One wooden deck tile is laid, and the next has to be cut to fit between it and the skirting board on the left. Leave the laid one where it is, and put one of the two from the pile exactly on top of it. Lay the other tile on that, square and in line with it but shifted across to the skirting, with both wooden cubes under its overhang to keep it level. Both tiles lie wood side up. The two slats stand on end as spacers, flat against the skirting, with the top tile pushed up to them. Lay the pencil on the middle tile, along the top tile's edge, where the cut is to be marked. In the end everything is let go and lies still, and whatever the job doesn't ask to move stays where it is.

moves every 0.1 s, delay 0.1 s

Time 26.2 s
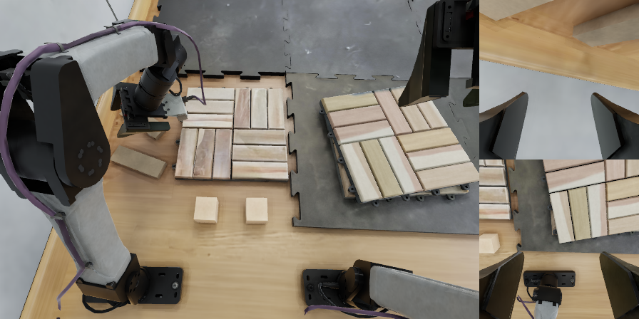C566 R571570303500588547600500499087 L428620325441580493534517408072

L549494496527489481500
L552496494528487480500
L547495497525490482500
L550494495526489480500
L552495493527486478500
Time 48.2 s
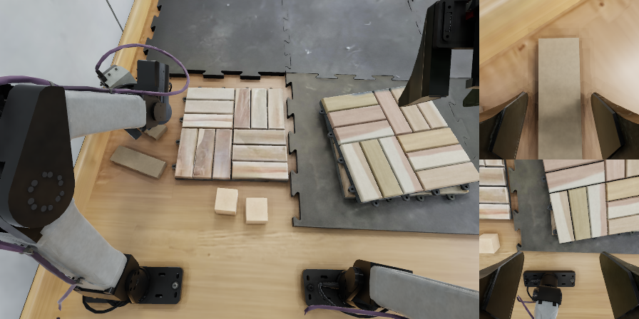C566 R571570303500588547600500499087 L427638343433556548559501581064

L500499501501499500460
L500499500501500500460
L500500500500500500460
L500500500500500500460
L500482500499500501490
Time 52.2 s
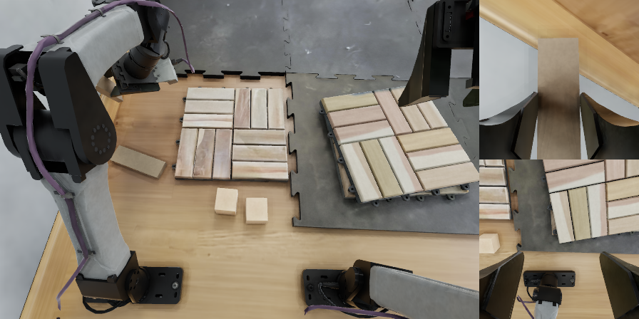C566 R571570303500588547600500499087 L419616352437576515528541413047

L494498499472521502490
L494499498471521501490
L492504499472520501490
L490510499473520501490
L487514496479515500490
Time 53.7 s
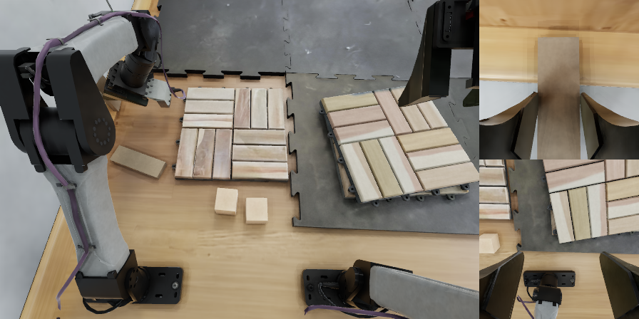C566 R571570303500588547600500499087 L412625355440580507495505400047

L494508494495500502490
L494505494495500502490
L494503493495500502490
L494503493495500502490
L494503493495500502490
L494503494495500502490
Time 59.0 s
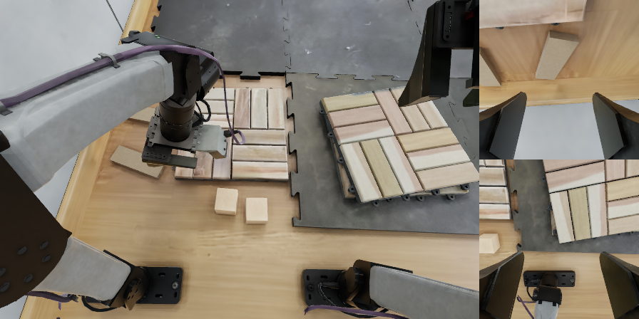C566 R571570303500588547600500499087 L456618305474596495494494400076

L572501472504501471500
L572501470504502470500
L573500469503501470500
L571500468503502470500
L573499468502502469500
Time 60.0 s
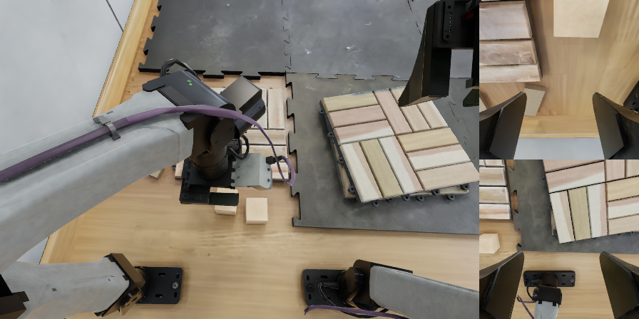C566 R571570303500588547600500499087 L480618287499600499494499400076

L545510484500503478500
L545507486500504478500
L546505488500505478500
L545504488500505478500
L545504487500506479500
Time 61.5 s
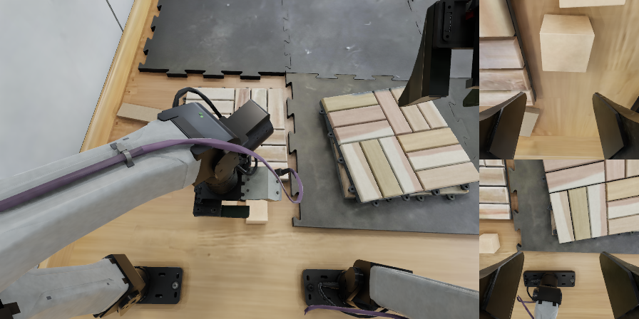C566 R571570303500588547600500499087 L487625283509600501493501400076

L522499496498502488500
L516500497497501492500
L511500497498501494500
L506500497498501497500
L502500498
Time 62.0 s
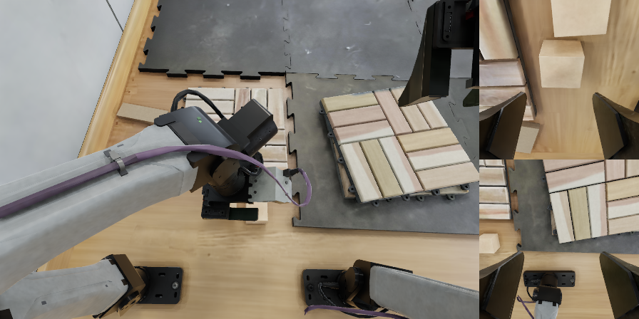C566 R571570303500588547600500499087 L493624282520598499492501400076

hold
hold
hold
hold
L500510501
L501519501
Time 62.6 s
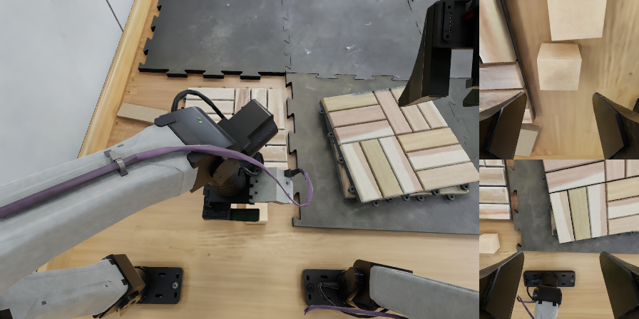C566 R571570303500588547600500499087 L493624281521598498492500400076

L501524500
L502519501501501501500
L504517503
L503517504
L501518503
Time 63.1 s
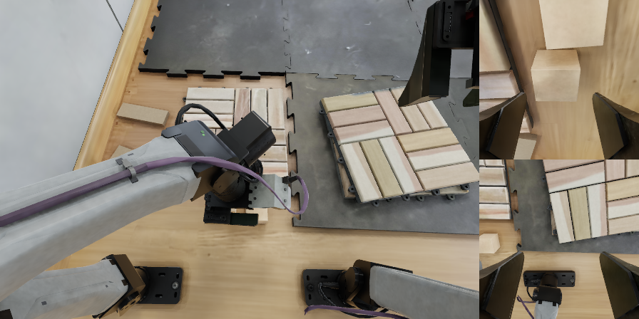C566 R571570303500588547600500499087 L494630280522598498490501400076

L500517502
L500513502
L500513502
L499514502
L498516501
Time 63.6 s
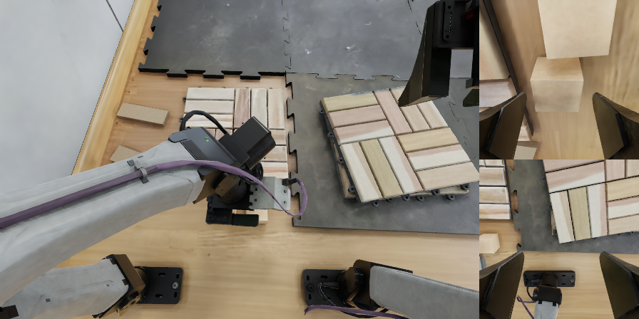C566 R571570303500588547600500499087 L494633281522597499490501400076

L498514501
L499511502
L499509502
L498508501
L498507501
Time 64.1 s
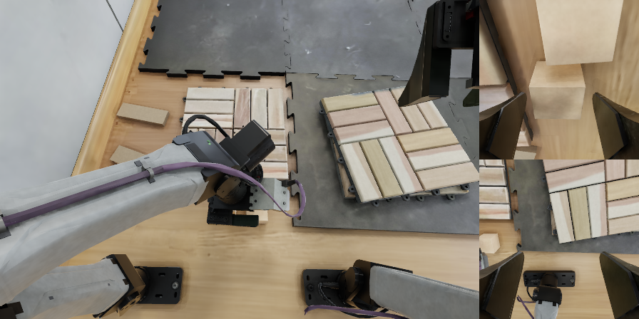C566 R571570303500588547600500499087 L494635281522597499490501400076

L497507500
L497507500
L497506500
L498504501
L498502501
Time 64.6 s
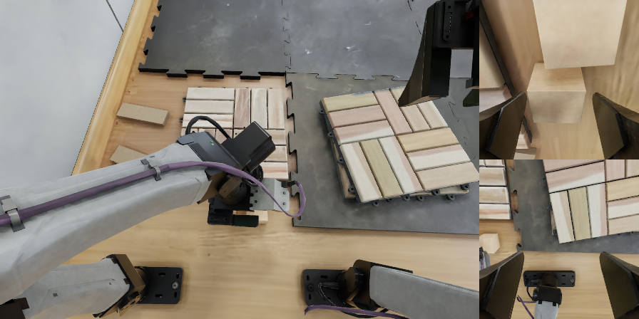C566 R571570303500588547600500499087 L494637281521598498490500400076

L499501501
L499500501
hold
hold
hold
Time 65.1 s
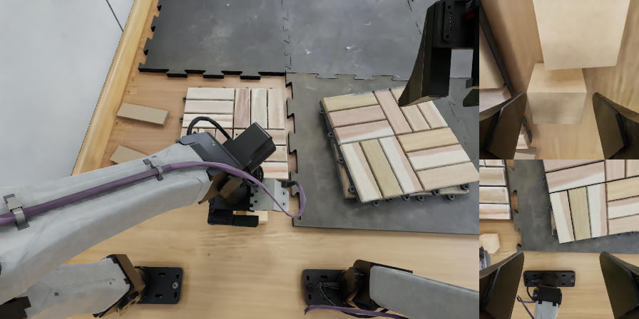C566 R571570303500588547600500499087 L494637281520598498490500400076

L498482501499499500495
L498465502499498501495
L493459509499491503500
L488460514499484505500
L478472515498478508500
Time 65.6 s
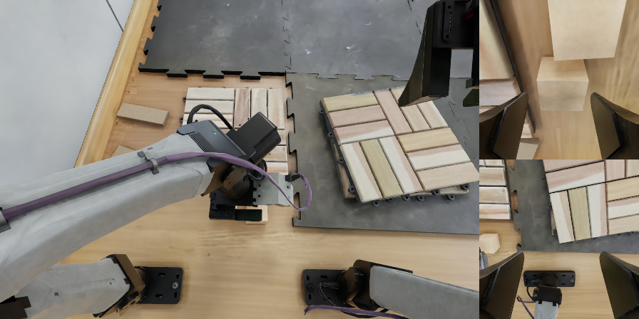C566 R571570303500588547600500499087 L495631283520598499494500400071

L473482514497475511500
L473489514497474512500
L474491515497473512500
L475490516499472511500
L476489517500472510500
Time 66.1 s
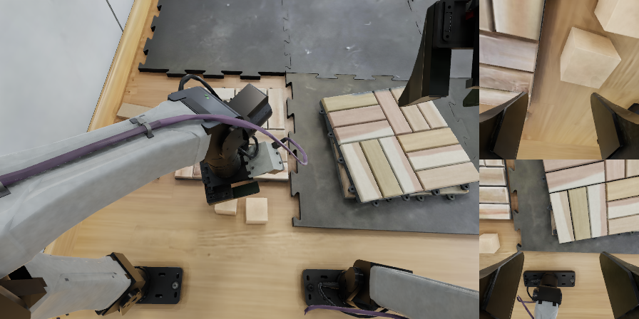C566 R571570303500588547600500499087 L487627290508600502524500403071

L476489517501473510500
L476489517501473510500
L475489517502473510500
L475489517503473510500
L475489516503473510500
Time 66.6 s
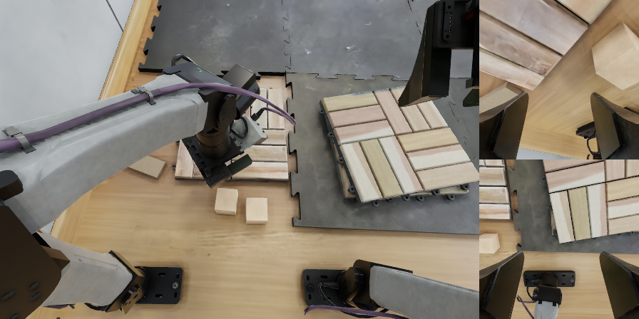C566 R571570303500588547600500499087 L480625298497600505554506416071

L475489517504473511500
L475489517504473511500
L474489517505472511500
L474488516506472510500
L473488516507473510500
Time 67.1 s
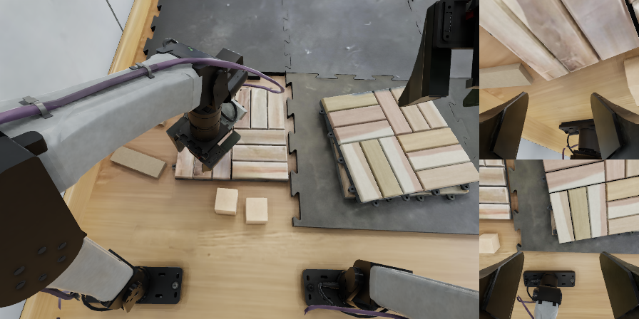C566 R571570303500588547600500499087 L473624305484598508578517439071

L474489516507473510500
L474489517507473510500
L474490517508473510500
L473490517509474510500
L473489516510474510500
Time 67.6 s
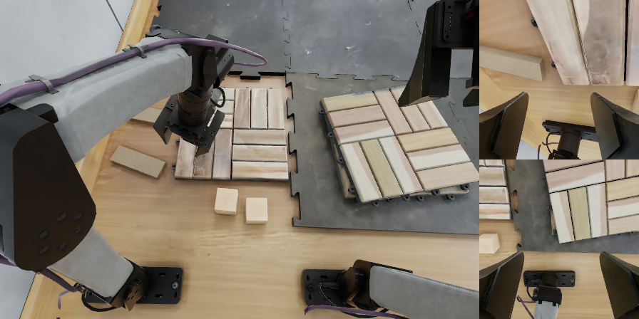C566 R571570303500588547600500499087 L466623313473596511591529470071

L473489517510474510500
L473490518511474510500
L473490518511475510500
L473490517512475510500
L473490517513475510500
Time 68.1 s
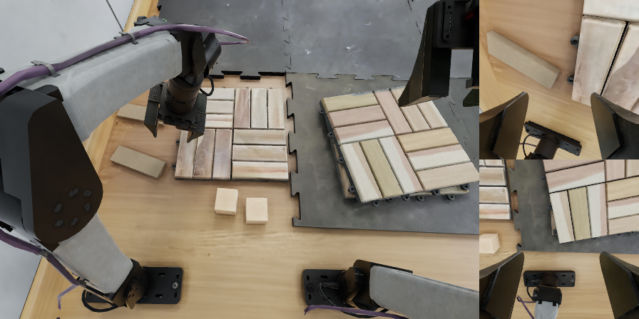C566 R571570303500588547600500499087 L458622320461591514592539503071

L472490517513475510500
L472490518514475510500
L472491519515476510500
L472490518515476510500
L472490519516477510500
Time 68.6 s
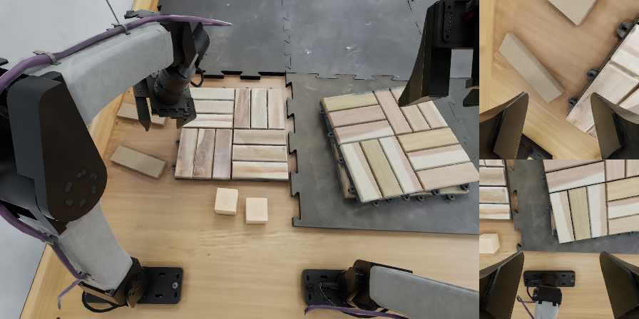C566 R571570303500588547600500499087 L451622326450585515583543536071

L472490521518477510500
L472491521518477510500
L472491523520478509500
L472490525521478509500
L472490525522479509500
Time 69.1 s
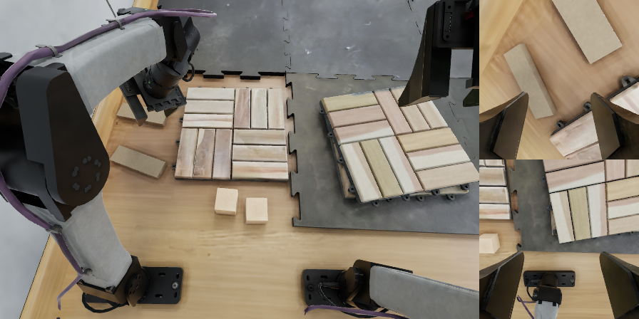C566 R571570303500588547600500499087 L443621332439578516566539564071

L472490526523479509500
L472490526524479509500
L472490527524480509500
L472489528525480509500
L472489528526481509500
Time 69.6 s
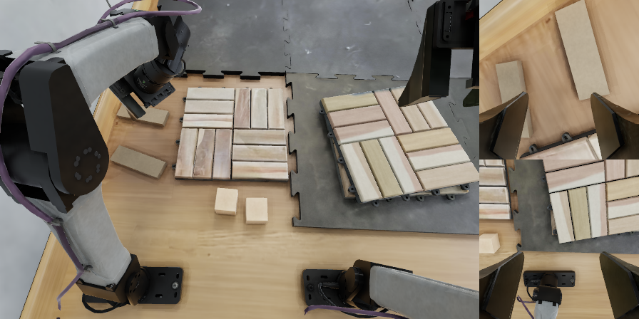C566 R571570303500588547600500499087 L436622339430569517546525586071

L473490527525482509500
L478490522520486508500
L482496516514490507500
L485500512511493506500
L486502510508495505500
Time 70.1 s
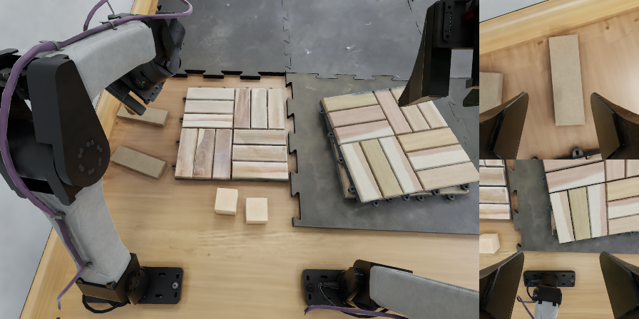C566 R571570303500588547600500499087 L431622345423561520530507595071

L486505506506495505500
L486507504504496505500
L487508502503496505500
L487508502502496505500
L487507502503496505500
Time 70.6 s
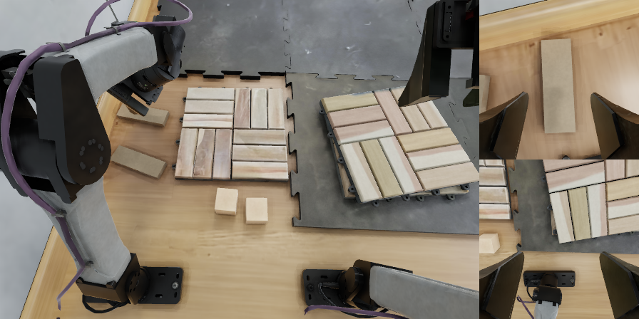C566 R571570303500588547600500499087 L430625348422559521527500596071

L487504501502497504500
L487501500501497504500
L488498501501497504500
L489497500500498504500
L489497500500498504500
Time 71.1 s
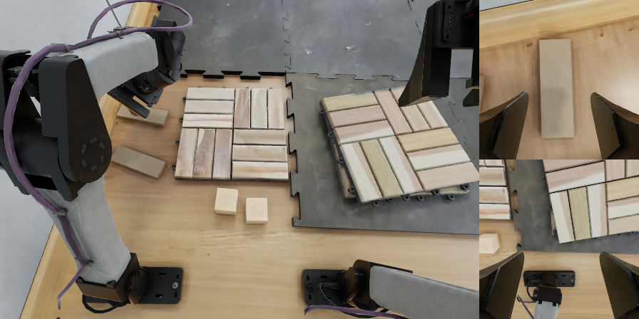C566 R571570303500588547600500499087 L430627348422559521526499597071

L489497500500498504500
L491498500500498504500
L494498500500499503500
L498498501
L499497501
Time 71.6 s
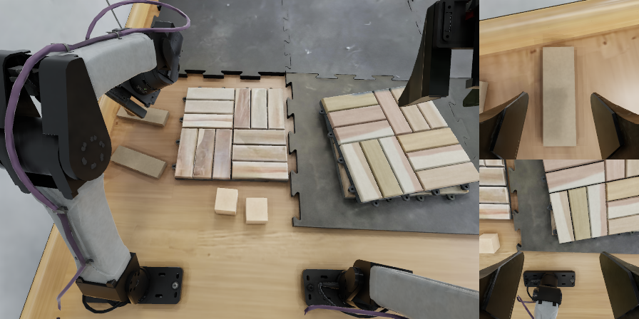C566 R571570303500588547600500499087 L427627348420556520524500597071

L500498501
L501498501
L501499501
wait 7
L499509501
L497516501
L496522500
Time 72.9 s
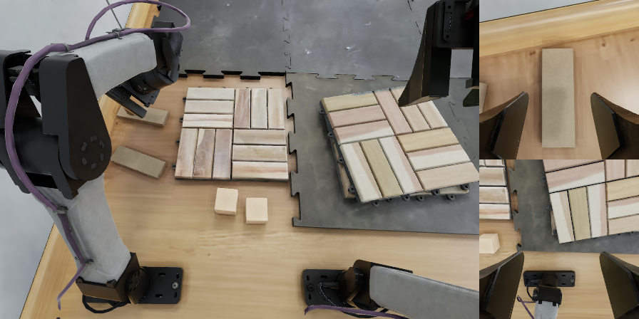C566 R571570303500588547600500499087 L427626348419555521524498597071

L495523496
L496524494496500500500
L497522494497500500500
L497521494497500500500
L497521493496500500500
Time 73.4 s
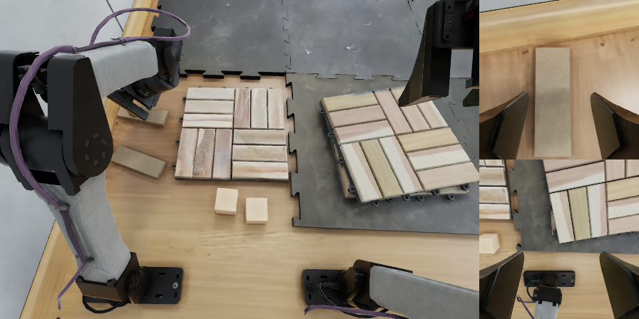C566 R571570303500588547600500499087 L426631350419555521523496597071

L497520493496500500500
L498519493496500500500
L498519492496500500500
L498517492496501500500
L498515492496500500500
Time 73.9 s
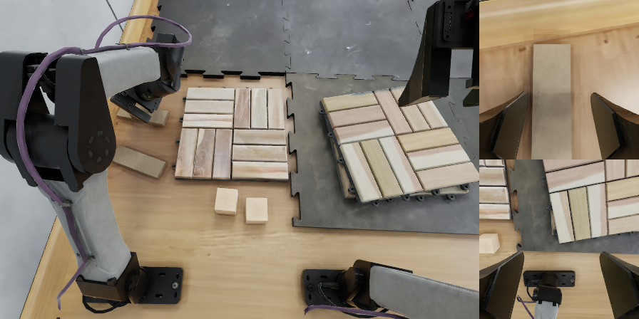C566 R571570303500588547600500499087 L426635350419555521523496597071

L498512492496500500500
L498511493496500500500
L498510493497500500500
L498509493497500500500
L498509493497500500500
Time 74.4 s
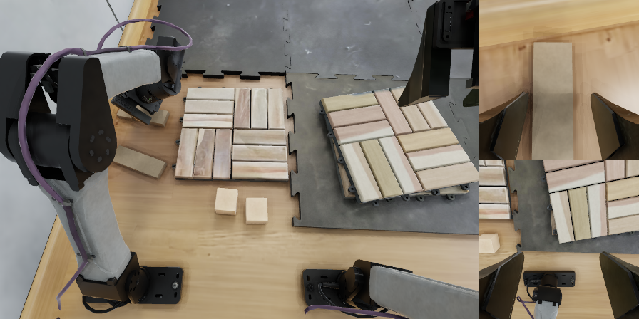C566 R571570303500588547600500499087 L426636349419555521523497597071

L499506495
L500503497
L501501499
hold
hold
L501500499499501500460
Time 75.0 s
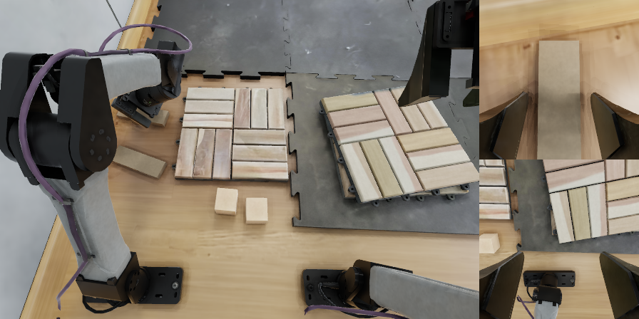C566 R571570303500588547600500499087 L425638348419555520523499597071

L501500499499501500460
L501500500500500500460
L501500500500500499460
L501500500500500499460
L501500500500500499460
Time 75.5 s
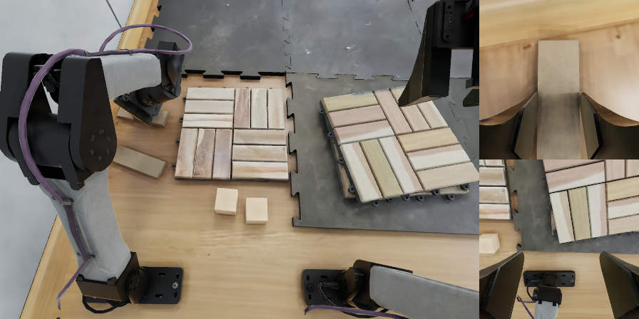C566 R571570303500588547600500499087 L425638348419555520523499597047

L501483500499501500490
L501465500497502500490
L502459500490506500490
L502454503486510501490
L502459502482513501490
L502466498478515502490
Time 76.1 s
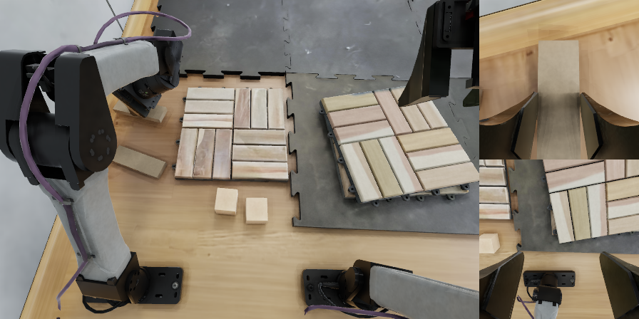C566 R571570303500588547600500499087 L426631349419556519529509595047

L502472497476516502490
L502477496475517502490
L502483496474517501490
L503488496473517501490
L503489497473517501490
